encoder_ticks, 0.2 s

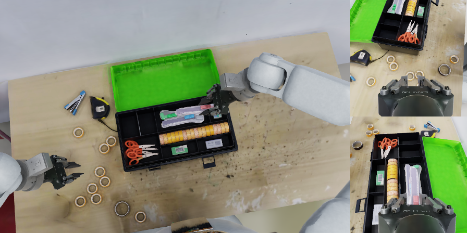R joints 2 36 -66 97 35 -24 -43, 427 -119 154, 4 53 -85, 100 -8 -1, 28. L joints -57 3 124 -116 -29 21 46, 307 273 177, 10 -44 -89, -98 -20 0, 23. Camera 95 28 1340, 26 -5 -96, -19 -98 0
2069,2454,1302,3148,2450,1771,1562,28,1404,2077,3457,724,1718,2291,2571,23

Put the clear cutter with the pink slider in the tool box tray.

2087,2534,1293,3080,2427,1802,1512,12,1404,2077,3457,724,1718,2291,2571,22
